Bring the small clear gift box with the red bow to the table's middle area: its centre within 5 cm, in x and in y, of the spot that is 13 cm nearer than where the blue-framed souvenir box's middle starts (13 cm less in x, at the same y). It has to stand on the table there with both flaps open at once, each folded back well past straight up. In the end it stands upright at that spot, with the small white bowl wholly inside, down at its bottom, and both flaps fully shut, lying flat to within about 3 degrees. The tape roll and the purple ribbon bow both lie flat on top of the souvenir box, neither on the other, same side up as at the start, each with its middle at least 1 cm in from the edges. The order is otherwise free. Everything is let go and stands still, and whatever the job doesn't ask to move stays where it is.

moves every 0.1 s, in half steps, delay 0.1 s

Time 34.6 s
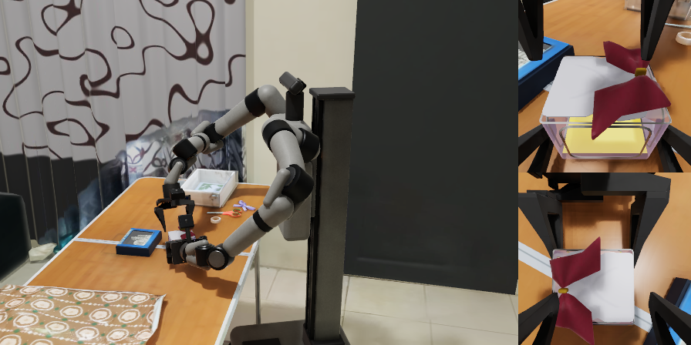C520 R436691643517586453406500467074e456644746 L440702638469531590595500532079e522632591

L500498500500500500495
L500498500500500500495
L500498500500500500505
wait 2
R500504502
R501512506
R501512506
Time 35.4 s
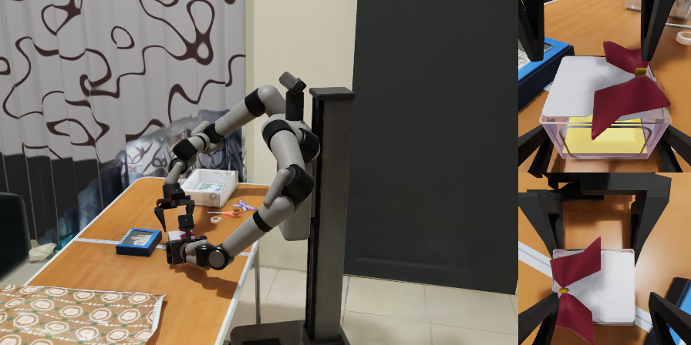C520 R436692643517586452406501467074e456644747 L440702638469531590595500532079e522632591

R500510502
R500508498
R500510498
R494508497
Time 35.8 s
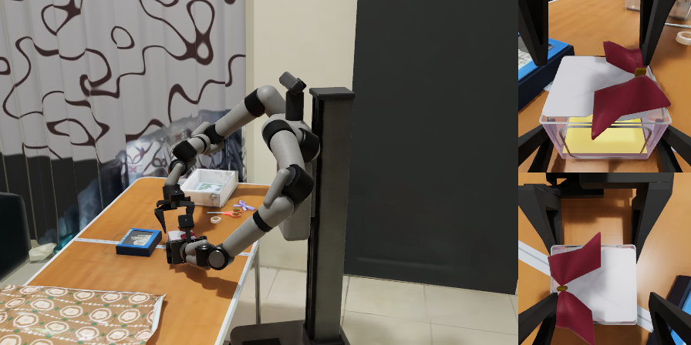C520 R436693644517586452405501467074e456645747 L440702638469531590595500532079e522632591

R489504496
R485504495
R483502495
R483502495
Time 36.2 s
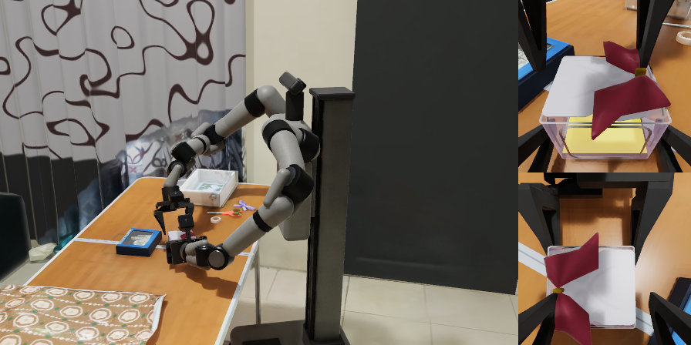C520 R435694643518586452406501467074e456645747 L440702638469531590595500532079e522632591

R480502497
R478502498
R476500498
R480502501501502504500
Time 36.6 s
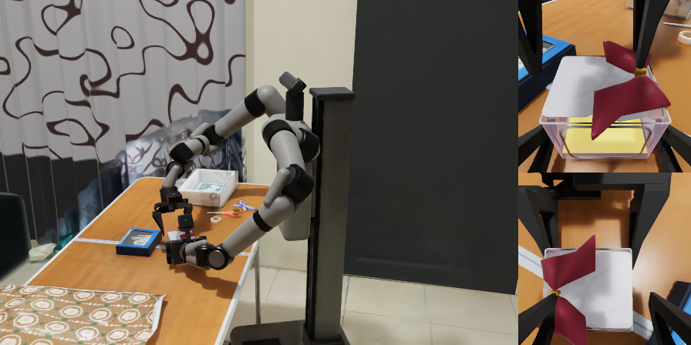C520 R434694642520585452406503466074e456645746 L440702638469531590594500533079e522632591

R482502501501502506500
R481500503501504506500
R483500503501504506500
R500500500500500500500
R500500500
hold
R496500501
R495502503
R495500503
R496500501
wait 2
R493496503501502504500
R489492504503502507500
R487488504503502507500
R488484502501502506500
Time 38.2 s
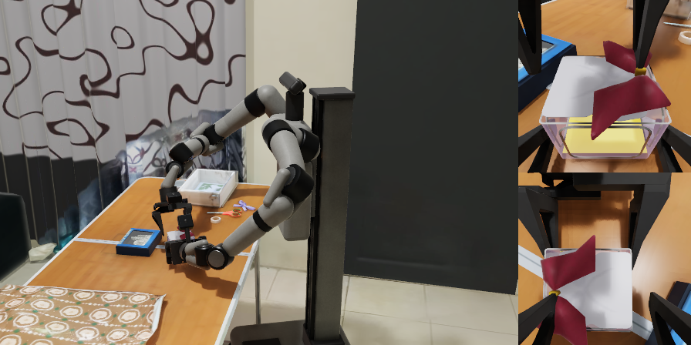C520 R434694642520586453406502466074e456644745 L440702638469531590594500533079e522632591

R488478500
R486474500
R482470499
R482468497
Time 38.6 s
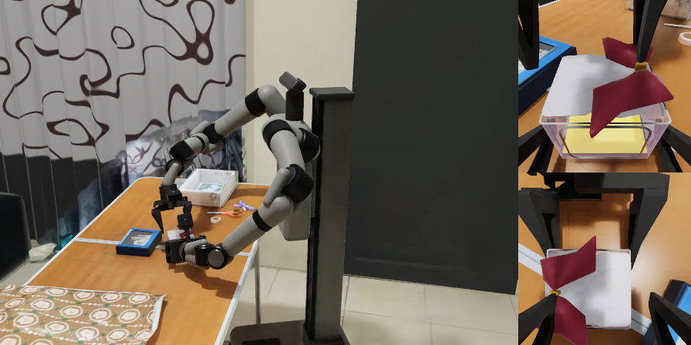C520 R434691642519586453406502465074e455643745 L439702638469531590594500533079e522632591

R480470497
R478472496
R503476507498510512500
R527480519497514520500
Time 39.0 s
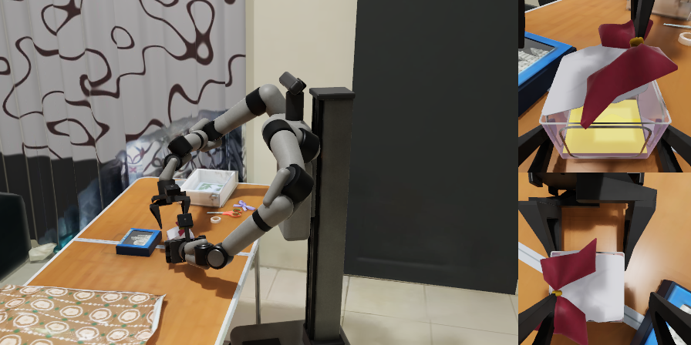C520 R433687642517586452406500466074e455642746 L439701638469531590594500533079e522632591

R533500520495514519500
R528524517493512515500 L495498495
R512538510495512515500 L495498495
R497536506495512517500 L497500495
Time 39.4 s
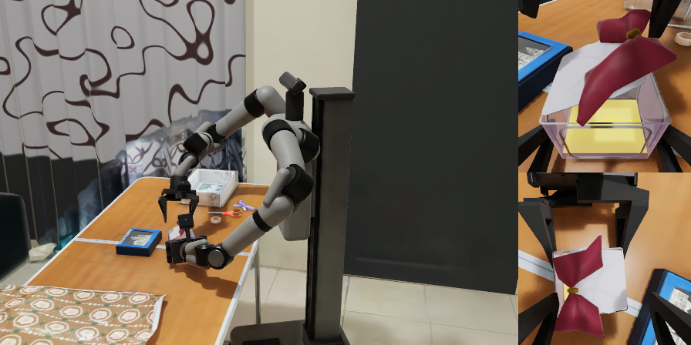C520 R436687645499585447404484476074e457646750 L440702638470531590595499532079e522632591

R481508495496508510500 L496500497
R476488488
R472472487 L496500497
R478460486
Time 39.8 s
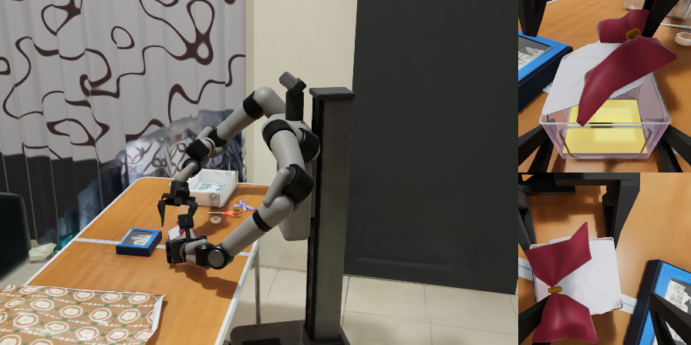C520 R431689645491584446404478482074e458649751 L440702638469531590595500532079e522632591

R480462484
R478468484
R474474483
R473476481
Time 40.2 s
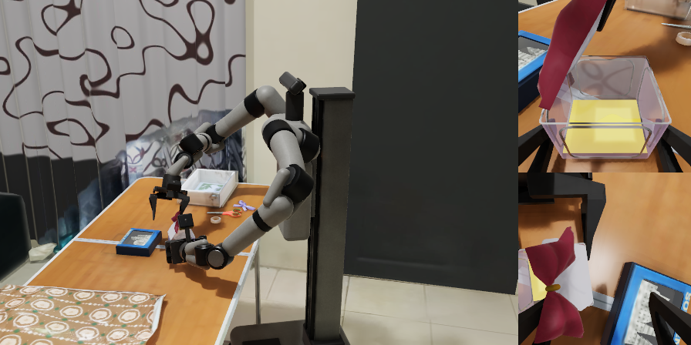C520 R426684643491584446404477482074e456645748 L440702638469531590595500532079e522632591

R469482481
R467486480
R469492481
R470498483
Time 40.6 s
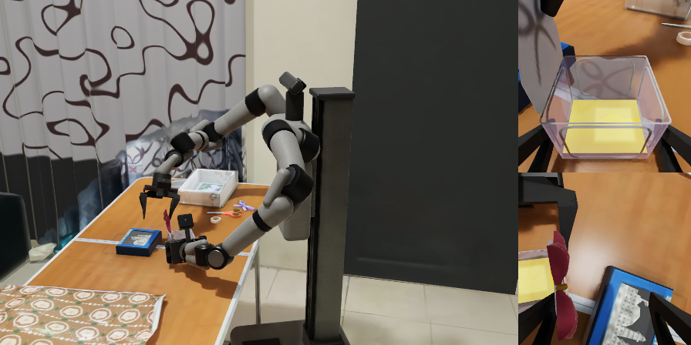C520 R418682640491584446404478481074e455643744 L440702638469531590595500532079e522632591

R473504481
R475508482
R480512484
R484512485
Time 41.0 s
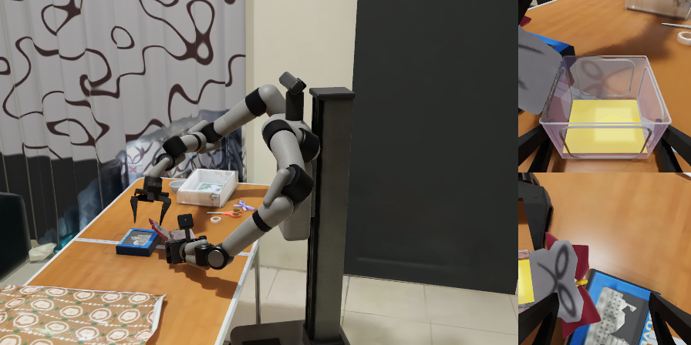C520 R412685638491584446404478481074e454642741 L440702638469531590595500532079e522632591

R490512488
R494512489
R501506492
R505502493
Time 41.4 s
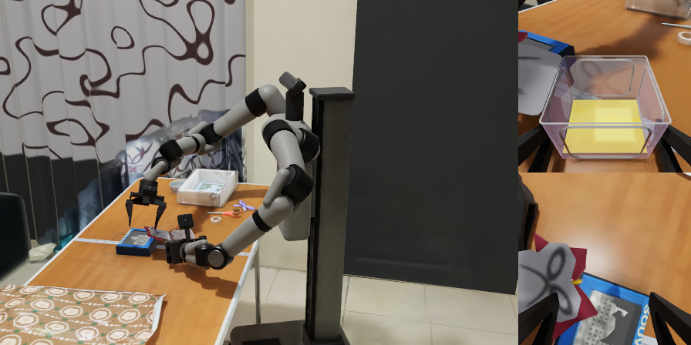C520 R410687637490584446404477481074e454643740 L440702638469531590595500532079e522632591

R507498495
R507498495
R505498495
R505500495
R505498495
R503500496
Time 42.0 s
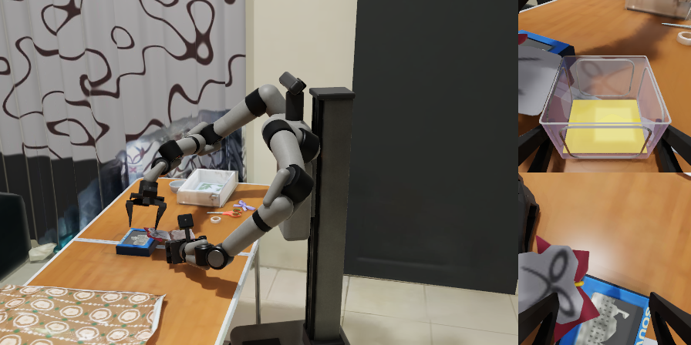C520 R410687636491584446405477481074e454643739 L440702638469531590595500532079e522632591

hold
hold
R515500505503496494500
R529498509504492490500
R548496516505488483500
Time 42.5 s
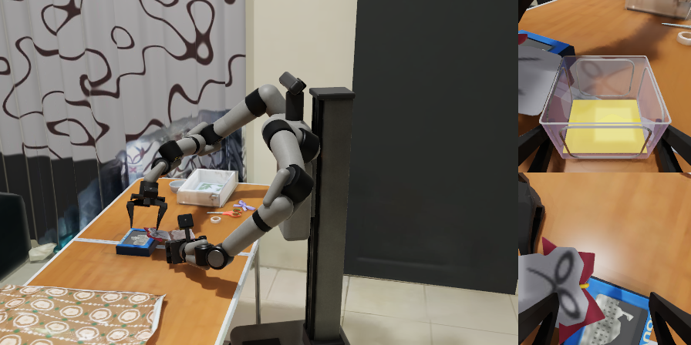C520 R413687636496584446404482478074e454642740 L440702638469531590595500532079e522632591

R561496523508486477500
R561494523510486477500
R555494522510488479500
R557498522508488479500
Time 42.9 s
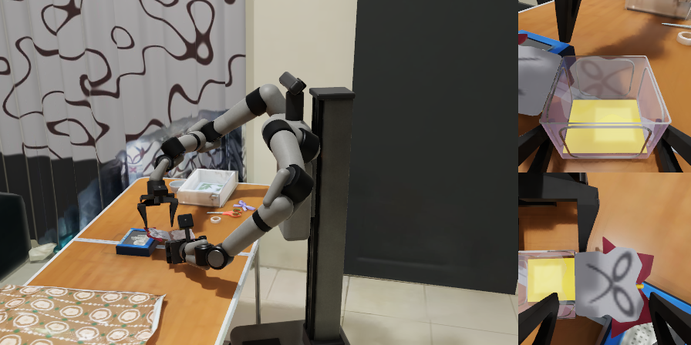C520 R424687639513586451405497469074e454641742 L440702638469531590595500532079e522632591

R561504524510486479500
R555510525509488481500
R545510522507490483500
R532508516506492487500
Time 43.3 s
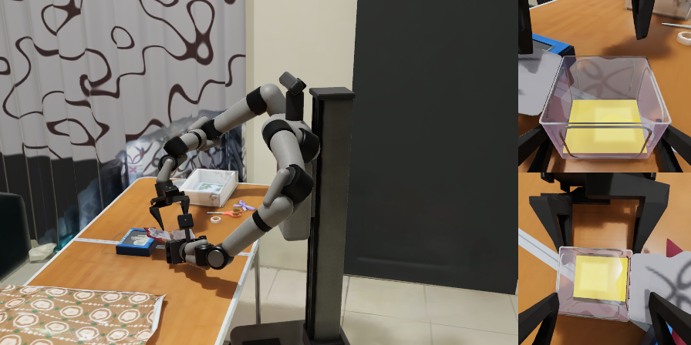C520 R436689644531585458409513460074e454639744 L440702638469531590595500532079e522632591

R524508512504494490500
R513512506
R503518505
R505524505
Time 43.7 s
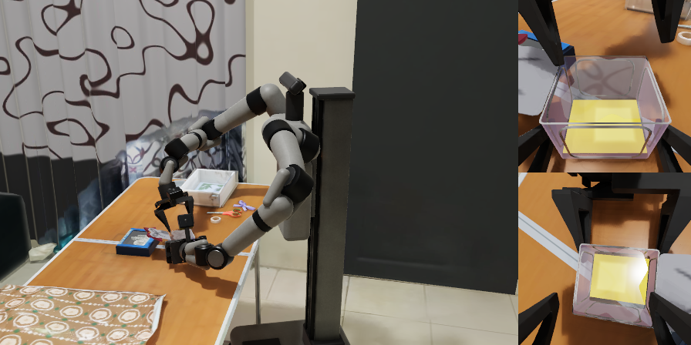C520 R439691645536584460411517457074e455640745 L440702638469531590595500532079e522632591

R507528505
R507506507503498496500
R509482510506496491500
R510468510503496492500
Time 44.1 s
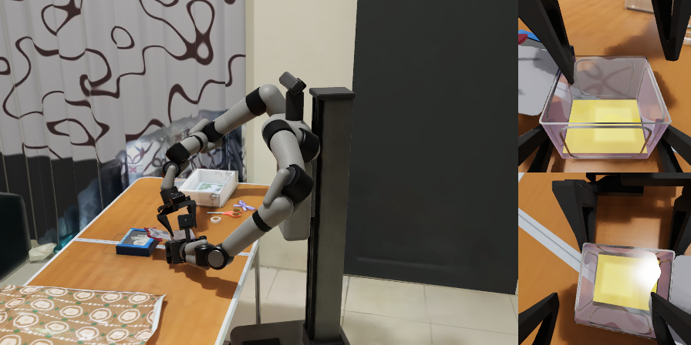C520 R441693646539584462413521456074e455641745 L440702639470531590595500532079e522632591

R515460507
R519462507 L501496496
R525462508 L501496496
R531466511
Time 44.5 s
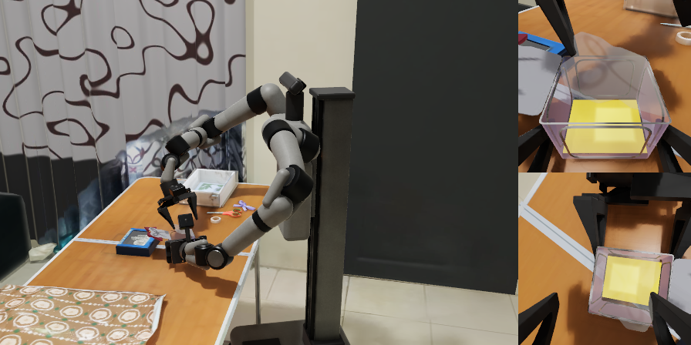C520 R443686647540583462413522455074e455638746 L440702639470531590595500532079e522632591

R532470514
R530474515
R530478515
R532484516
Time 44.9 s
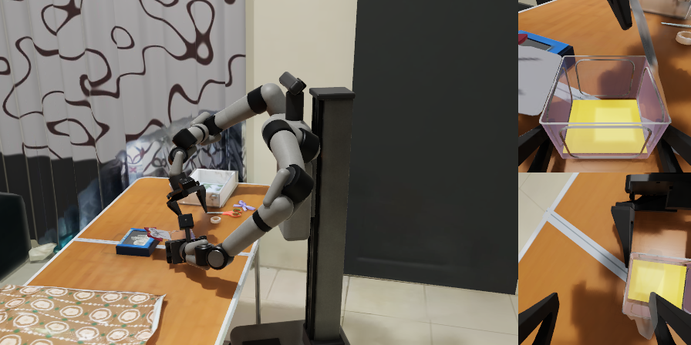C520 R451682649542583463414523454074e455636749 L440702638470531590595500532079e522632591

R534490516
R536500516
R533508518
R532514518
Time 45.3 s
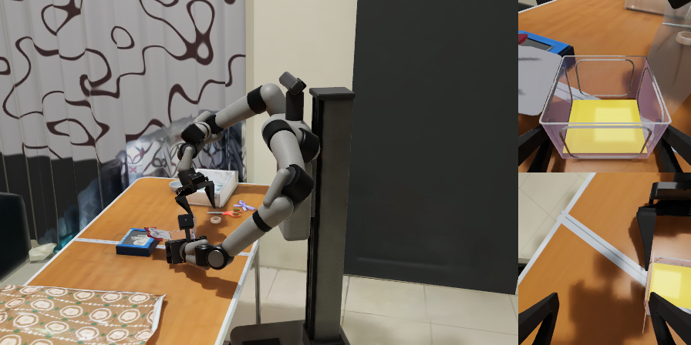C520 R457680652541583462414521454074e456637752 L440702638469531590595500532079e522632591

R532520516
R528520513
R522520512
R516520511
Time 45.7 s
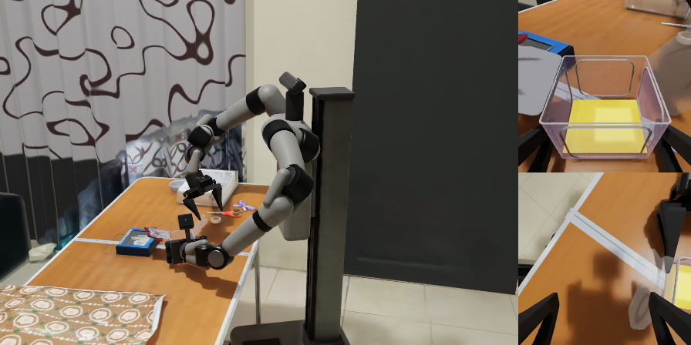C520 R462684654541583462414522454074e457640754 L440702638469531590595500532079e522632591

R513518508
R507510505
R503502505
hold
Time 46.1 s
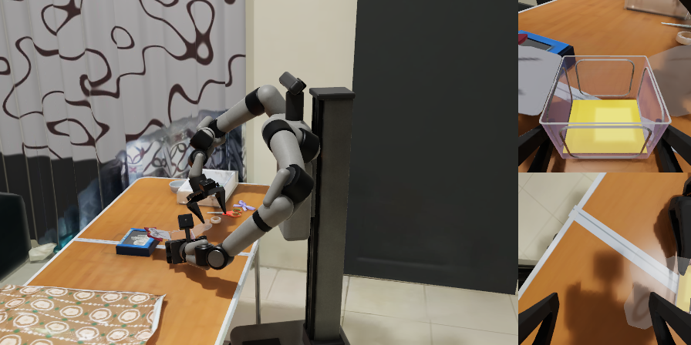C520 R464686654542583462414523454074e458642755 L440702638469531590595500532079e522632591

hold
hold
hold
hold
hold
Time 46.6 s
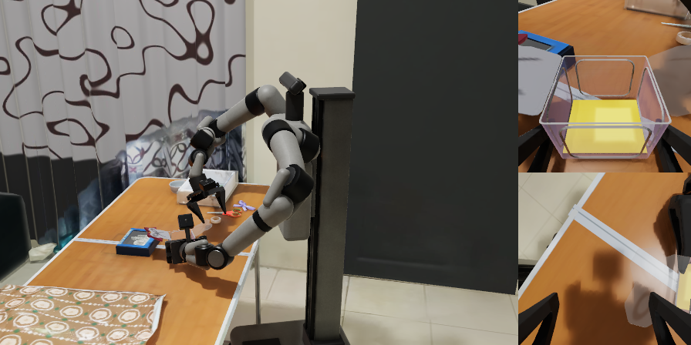C520 R464686655541583462414522455074e458641755 L440702638469531590595500532079e522632591

hold
hold
R501486504 L500500502500500500514
R501472506 L500500502500500500511
R499458518 L504494489500500500508
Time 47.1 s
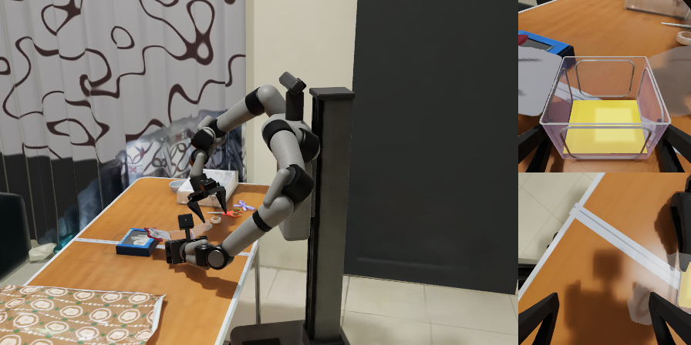C520 R465685656542583463414523455074e458640757 L440702638469531590595500532088e523631591

R491446527 L508490475
R484460548505502505500 L519484450
R477478563509504508500 L522480433
R467492586513506508495 L528478416
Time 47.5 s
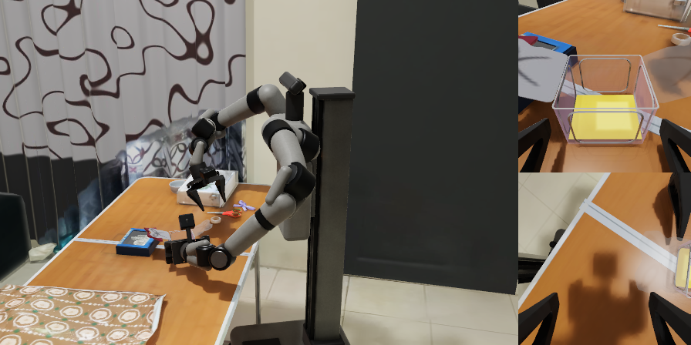C520 R463678664539585465413522457074e460633764 L442699630469530590595500532088e524629591

R457498600512506510495e542426576 L533474410
R448500615512506512490e559416583 L533476412
R444500624514506513493 L529480422
R445500631514506513492 L524484439
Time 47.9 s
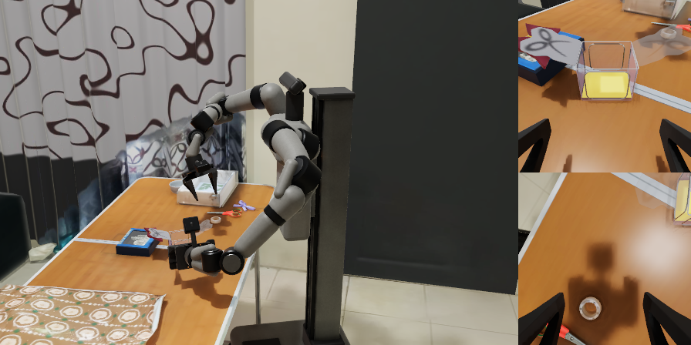C520 R455679683532590470410519462062e468622776 L447694615469530590595500533088e527625590

R445500631514506515500 L522486451
R447502631516506513493e579430546 L516490464
R448502629516506513500e576436533 L511494473
R439496632516508515494 L506498487
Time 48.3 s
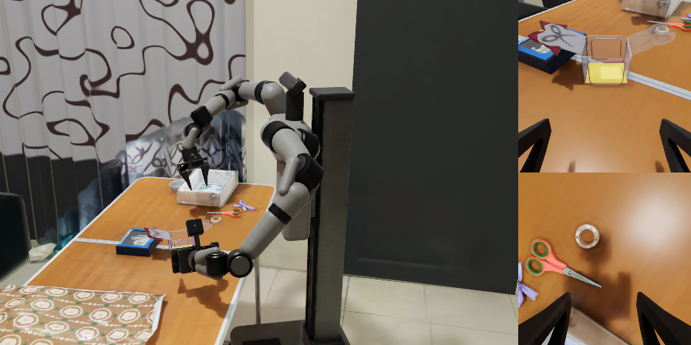C520 R444681711523595479407515467051e484609789 L451691605469531590595500533088e528624590

R437494631515508517500 L505500495
R447498623514508513494 L504500499
R454500616512506510500
R461500601511504508495
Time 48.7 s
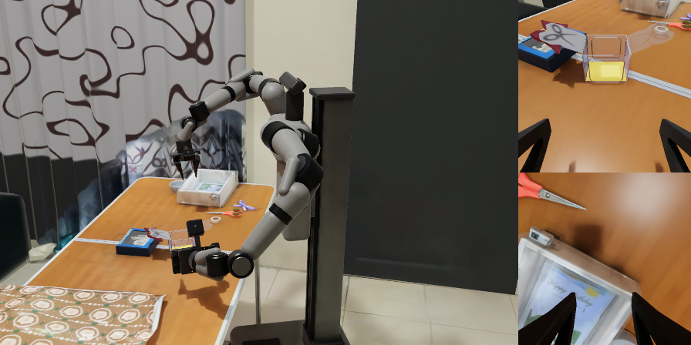C520 R434681733513598487404508472044e494603793 L451691605469531590595500533088e528624590

R464502591509504508500
R469500574509504508500
R475500563507504505500
R477500551505502505500
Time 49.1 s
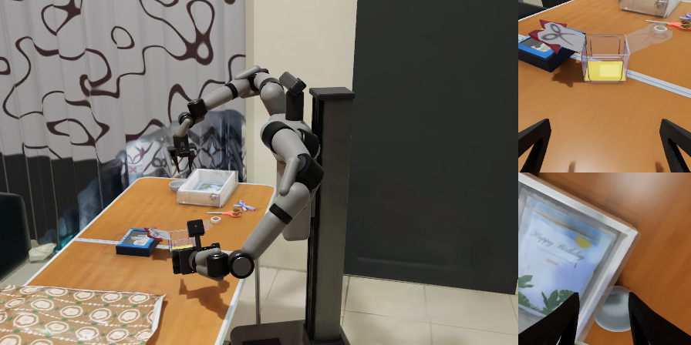C520 R427682750507600493403505475040e500601794 L451691605469531590595500532088e528624590

R477502551505502505500
R474510556507502507495
R471518564509502508495
R478530555507502505495
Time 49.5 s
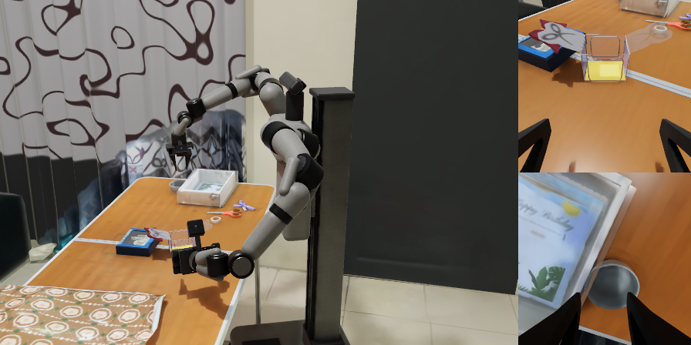C520 R422684761502600498403502477035e500602794 L451691605469531590595500532088e528624590

R483538542
R490540523
R494540513
R496530499
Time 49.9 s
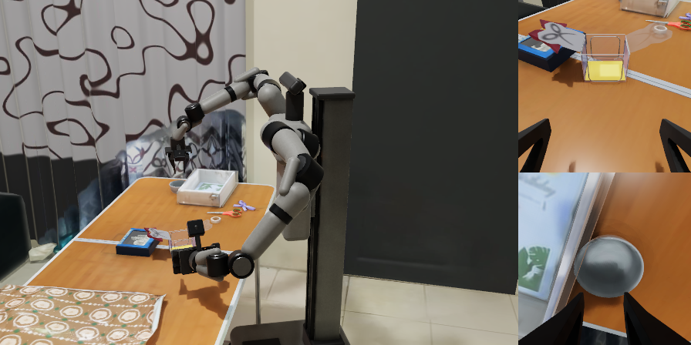C520 R420690768501600500402501479032e499603795 L451691605469531590595500532088e528624590

R496524497
R498514500
R498506500
hold
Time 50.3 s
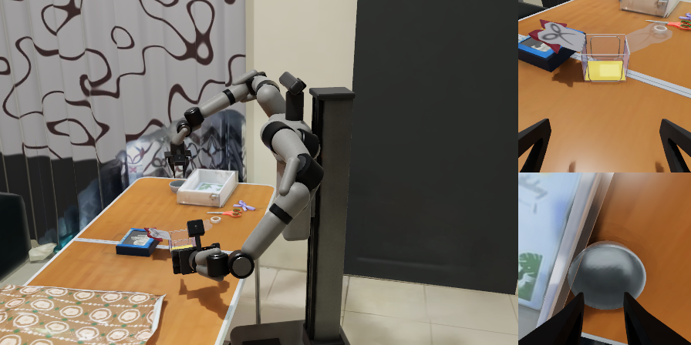C520 R420694768501600499402501478032e497605795 L451691605469531590595500532088e528624590

hold
hold
hold
hold
